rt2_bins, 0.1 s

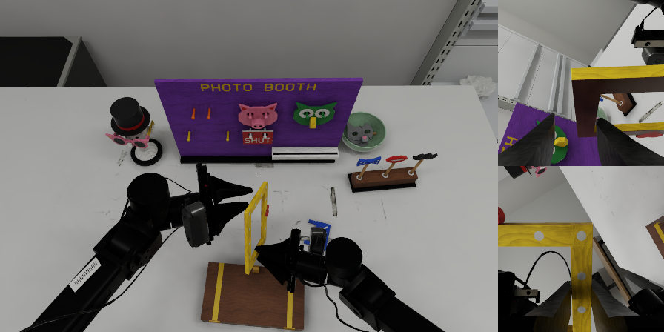R 208 -10 169, 31 94 -17, -51 1 -86, 16. L 279 18 299, 26 -95 -13, -49 -1 -87, 31. Camera 5 0 908, 49 1 -87, 1 -100 -1

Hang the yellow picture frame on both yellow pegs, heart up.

0 128 128 126 127 130 127 255 127 134 129 128 128 128 165
